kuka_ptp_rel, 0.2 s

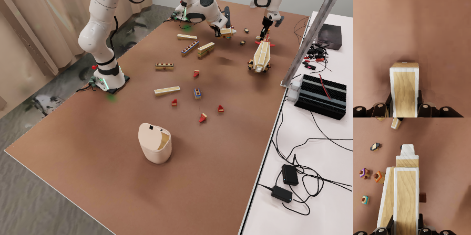R joints 23 33 30 -107 31 165 -8, 464 83 173, 8 63 -78, 45 -72 -53, 32. L joints -22 51 17 -84 -18 132 7, 709 437 14, 0 0 -100, -8 -100 0, 32. Camera 861 -1146 848, -33 52 -78, 87 50 -3

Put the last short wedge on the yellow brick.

R: PTP_REL {A1 4.95, A2 -1.44, A3 -5.39, A4 -0.39, A5 -9.76, A6 0.30, A7 -2.87}
R: GRIP(0.2)
L: PTP_REL {A1 -0.47, A2 -2.51, A3 0.50, A4 -0.57, A5 0.63, A6 -1.95, A7 -0.25}
L: GRIP(0.1)
